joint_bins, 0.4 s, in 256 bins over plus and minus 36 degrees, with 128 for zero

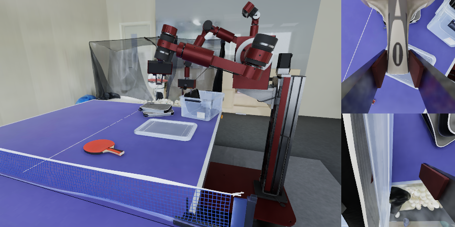R joints 25 99 -82 -86 -8 -30 118, 479 -383 157, -1 -1 -100, 99 -16 -1, 70. L joints -17 85 8 -76 -103 68 -5, 571 57 323, 20 -30 -93, -90 -43 -5, 30. Camera 89 1238 482, 31 -91 -29, -95 -32 0

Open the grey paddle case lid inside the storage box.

123 128 132 145 123 116 121 194 128 128 128 128 128 128 128 0
